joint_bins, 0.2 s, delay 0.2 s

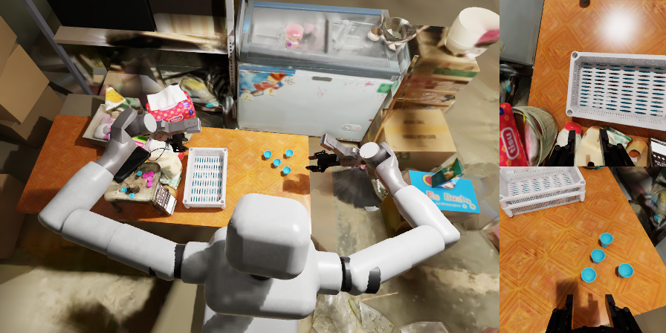R joints 72 63 -88 -83 48 8 52, 475 -192 172, 18 72 -67, 97 -24 0, 40. L joints -112 74 112 -98 -30 25 -63, 466 307 266, 28 -34 -90, -96 -19 -23, 29. Camera -125 30 1257, 46 2 -89, 7 -100 1

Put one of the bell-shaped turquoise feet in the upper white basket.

128 128 128 128 128 128 128 146 134 149 111 122 116 154 127 108
